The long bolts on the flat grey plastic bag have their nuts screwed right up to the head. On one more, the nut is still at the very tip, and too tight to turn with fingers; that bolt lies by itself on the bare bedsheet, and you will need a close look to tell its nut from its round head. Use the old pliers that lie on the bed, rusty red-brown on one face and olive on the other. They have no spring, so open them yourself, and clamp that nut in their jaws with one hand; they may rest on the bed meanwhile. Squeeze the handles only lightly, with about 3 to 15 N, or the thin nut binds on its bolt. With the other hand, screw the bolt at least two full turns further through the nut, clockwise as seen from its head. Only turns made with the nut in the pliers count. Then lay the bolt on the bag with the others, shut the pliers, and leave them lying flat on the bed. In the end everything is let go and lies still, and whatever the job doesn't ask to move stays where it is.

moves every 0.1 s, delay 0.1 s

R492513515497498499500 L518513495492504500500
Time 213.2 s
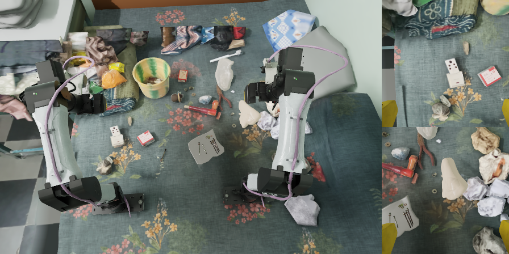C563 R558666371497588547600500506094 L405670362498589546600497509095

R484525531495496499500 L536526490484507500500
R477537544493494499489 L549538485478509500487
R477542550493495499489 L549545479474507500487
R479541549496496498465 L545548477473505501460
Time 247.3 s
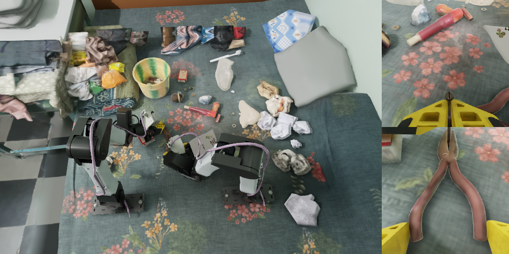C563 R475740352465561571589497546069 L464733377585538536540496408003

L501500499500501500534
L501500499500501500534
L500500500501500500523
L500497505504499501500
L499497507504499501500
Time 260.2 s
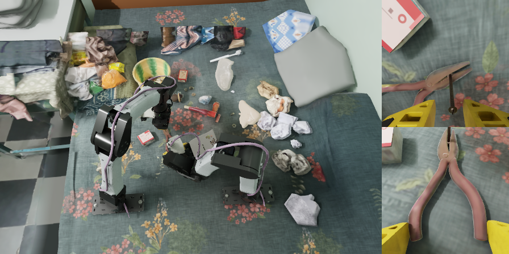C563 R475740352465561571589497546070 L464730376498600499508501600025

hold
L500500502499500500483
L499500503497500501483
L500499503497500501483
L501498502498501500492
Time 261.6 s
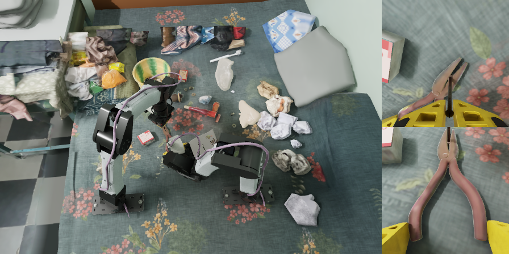C563 R475740352465561571589497546070 L463731376498600497571503571006

L503498501502587498494
L504498500502588498494
L504498500502588498494
L504498499502589498494
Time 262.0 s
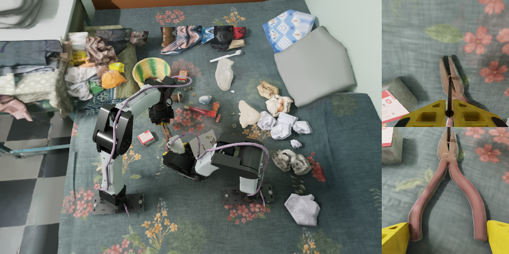C563 R475740352465561571589497546070 L463731376499600498600501507006

L504498499502589498494
L504498498502589498494
L504498498502589498494
L504499497502589499494
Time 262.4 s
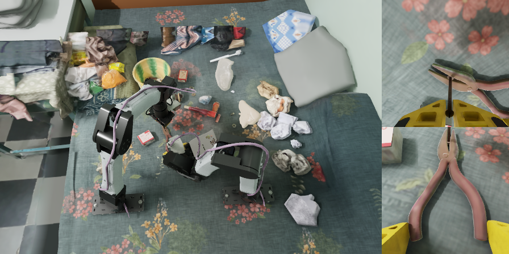C563 R475740352465561571589497546070 L462731377500600497565498424006

L504499496502590499494
L503499496502590499494
L503499495501590499494
L502499495501590499494
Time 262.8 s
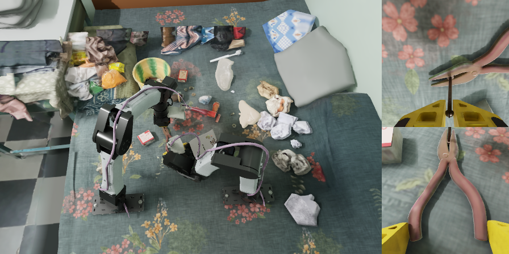C563 R475740352465561571589497546070 L463731378500600497487497401006

L501499495501571500494
L500499495501553500494
L500499495501532500520
L500499496501519500520
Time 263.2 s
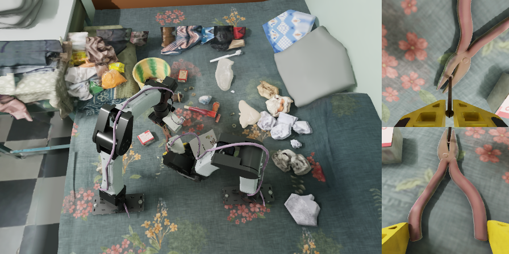C563 R475740352465561571589497546070 L463731378499600496437497422008

L501498496502511500516
L503496498502506499500
L503496499503503499500
L504495500503502498500
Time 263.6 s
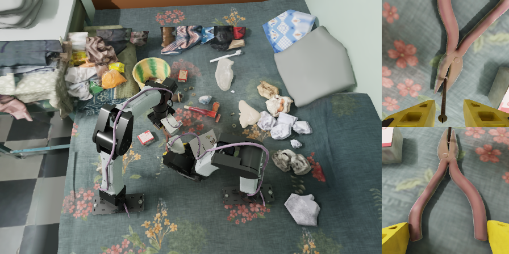C563 R475740352465561571589497546070 L462732377498600495429495430025

L504494501503477499500
L505492503504453499500
L505492504504432499500
L504493505504421499500
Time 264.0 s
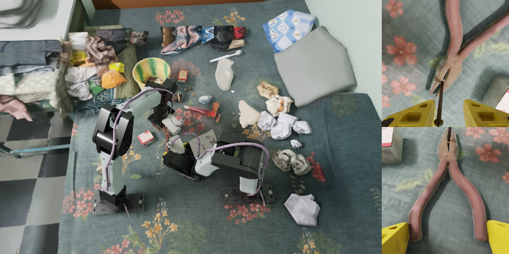C563 R475740352465561571589497546070 L462733376498600494445494416025

L504493506504416499500
L504493506504413500500
L503493507504412500500
L503493507504411500500
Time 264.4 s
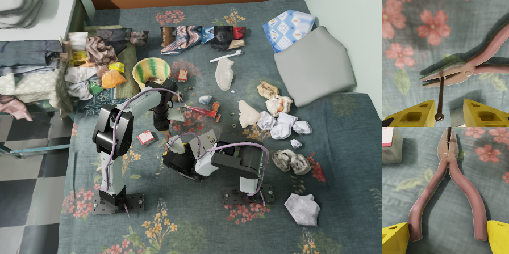C563 R475740352465561571589497546070 L462733375498600495519496402025

L503493507504411500500
L503493508504410499500
L502493508504410499500
L502493507504410500500
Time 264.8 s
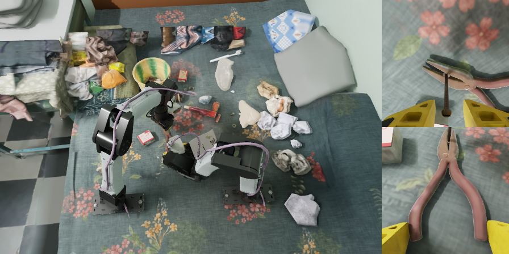C563 R475740352465561571589497546070 L462732374498600496585500447025

L502493507504410500500
L502493507504410500500
L501493507504410499500
L501493506504409499500
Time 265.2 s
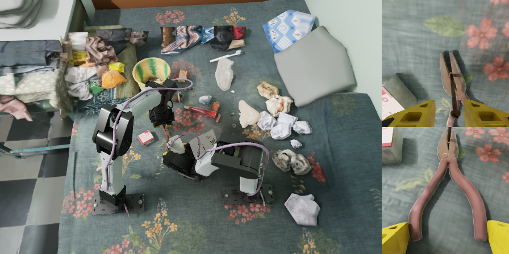C563 R475740352465561571589497546070 L463733374498600497596503527025

L501493506504409500500
L500493506504409500500
L499493505504427500500
L499493505504445499500
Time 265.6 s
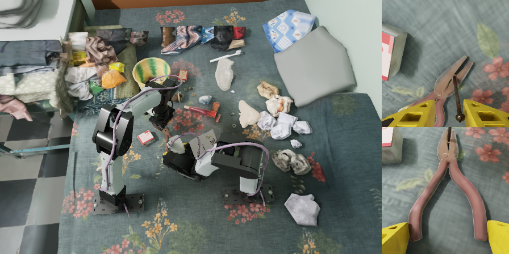C563 R475740352465561571589497546070 L464732374497600497545504589025

L499494504503466499500
L499495504503480499500
L499495504502488499500
L499495504502492499500
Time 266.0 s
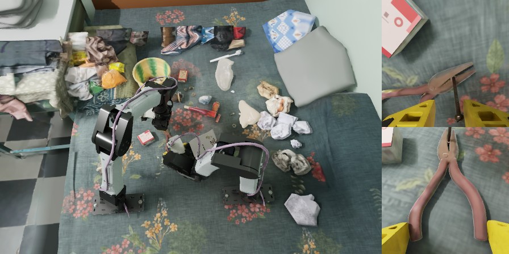C563 R475740352465561571589497546070 L464732375498600498514503599025

L498495503502494499500
L498495503502496500500
L499495503502497500500
L499497502
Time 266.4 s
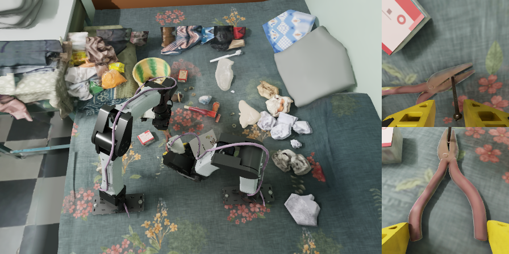C563 R475740352465561571589497546070 L464731375498600498510502600025

L499498502
L499499502
hold
hold
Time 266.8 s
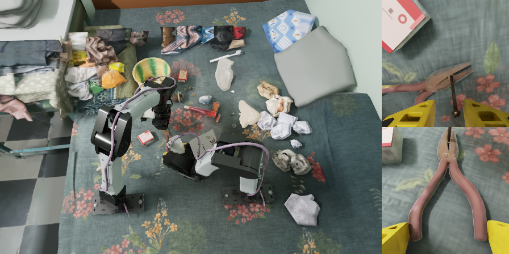C563 R475740352465561571589497546070 L464731375498600499508501600025

hold
L500499503498500503483
L502498505495500505483
L502499504494500505482
L500507498493501505492
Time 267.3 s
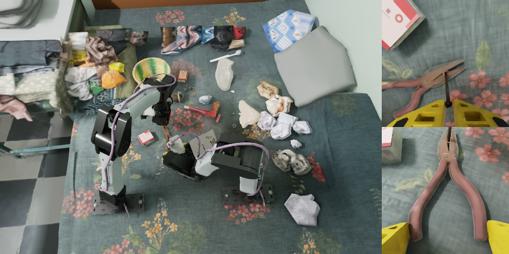C563 R475740352465561571589497546070 L465728378498600501508499600004

L498514490492501505500
L498515490492501504500
L499514492494501503500
L499514493494525502500
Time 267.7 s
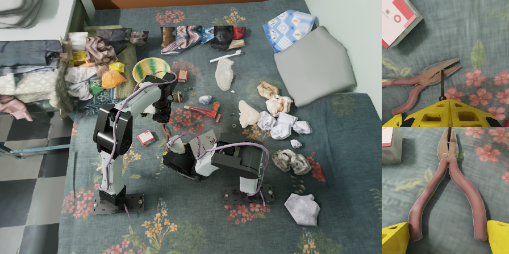C563 R475740352465561571589497546070 L465728378496600498507502600000

L500511495496549500500
L499508496497568498500
L499508496497579497500
L499508495498584497500
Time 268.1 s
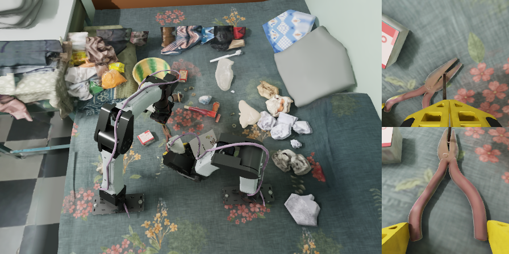C563 R475740352465561571589497546070 L464728378496600499555503584000

L500508494499587497500
L499509493499588498500
L499509493499589499500
L500509494499589499500
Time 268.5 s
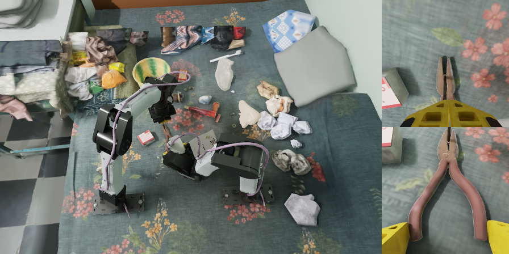C563 R475740352465561571589497546070 L464728377499600501598501517000

L501509494499589500500
L502509495499589500500
L502509495499590500500
L501509496499590500500
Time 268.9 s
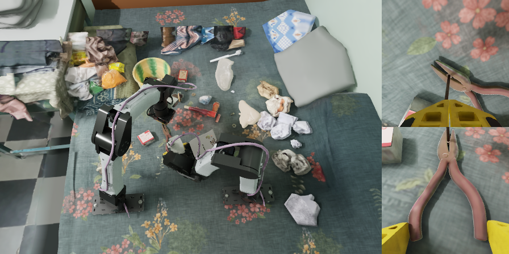C563 R475740352465561571589497546070 L463728377500600500585500448000

L502509496499590500500
L502509496499590500500
L502508496499590499500
L503506497499590499500
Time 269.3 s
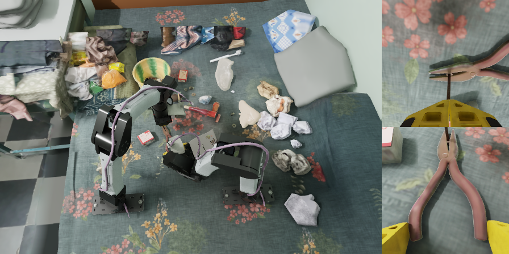C563 R475740352465561571589497546070 L462729377499600498518498402000

L503504499500589499500
L503504499500571499500
L502503499500553498500
L503503500501533498526
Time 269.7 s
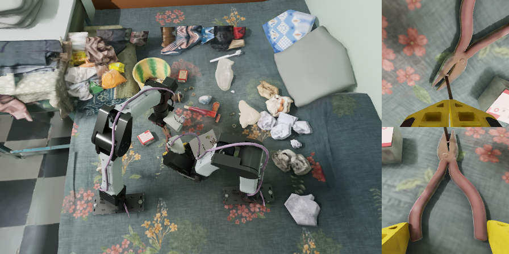C563 R475740352465561571589497546070 L463730377498600497440496420000

L503502501501520498526
L502502501501511498518
L503501500501506498500
L503501500501504498500
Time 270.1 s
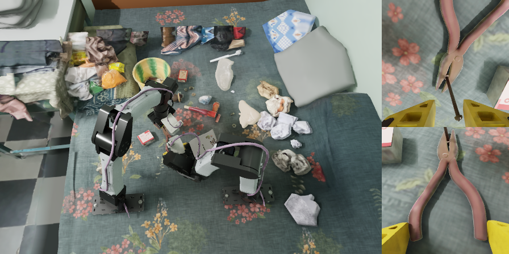C563 R475740352465561571589497546070 L463730377497600497429496430025

L503501500500503498500
L503500500501478498500
L504499501501453498500
L504499501501432498500
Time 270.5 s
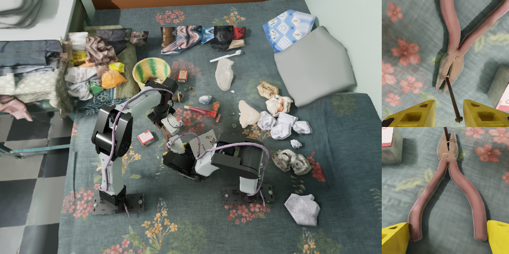C563 R475740352465561571589497546070 L463731377498600498438497421025

L503499501501421498500
L503499501501416498500
L503499502501413498500
L503499502501411498500
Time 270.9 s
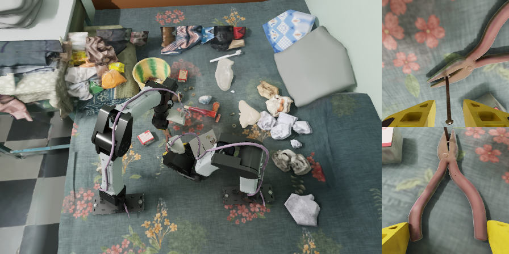C563 R475740352465561571589497546070 L462731376498600498508498400025

L503499503501411498500
L502499503501410498500
L502499503501410498500
L501499502500410498500
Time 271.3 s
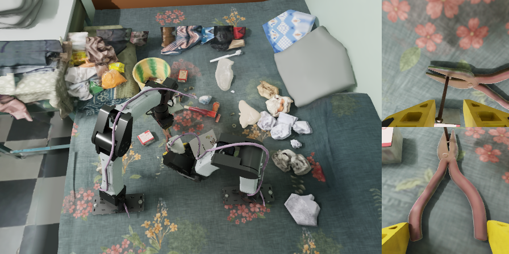C563 R475740352465561571589497546070 L463731376499600501579501438025

L500499500499410498500
L500499498499410498500
L500499498498409498500
L500499498499409499500
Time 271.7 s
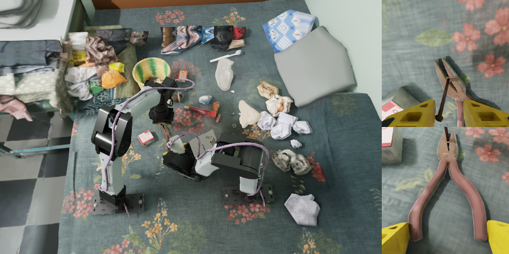C563 R475740352465561571589497546070 L463731376499600501599501517025

L499499498499409499500
L498499499499410499500
L498499499499410500500
L497499499499428500500
